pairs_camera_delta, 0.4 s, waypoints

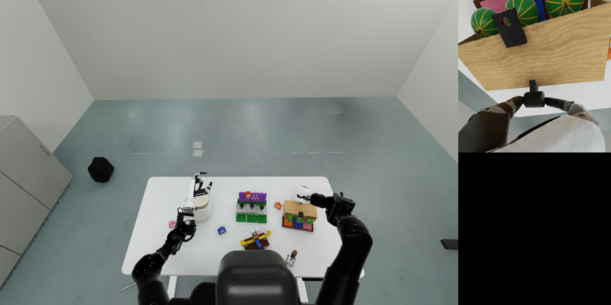R 390 253 1177, 32 44 84, -87 -21 44, 25, tips -25 134 201, -32 177 214, -39 127 163, -60 130 156, -81 134 150. L -104 131 1081, 85 -53 5, -52 -81 28, 49, tips 28 107 189, 29 190 199, 37 127 148, 58 132 141, 79 136 135. Camera 1126, -3 -68 -73

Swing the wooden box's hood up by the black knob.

R: position x=+1 y=+0 z=+24 rotation rx=-0.1 ry=-0.2 rz=-0.4 grip=-9 thumb thumb_x=+0 thumb_y=-1 thumb_z=+0 index index_x=+0 index_y=+0 index_z=+0 | L: position x=+0 y=+0 z=+0 rotation rx=+0.0 ry=-0.1 rz=+0.1 grip=+5 thumb thumb_x=+0 thumb_y=+1 thumb_z=+0 index index_x=+0 index_y=-1 index_z=+0
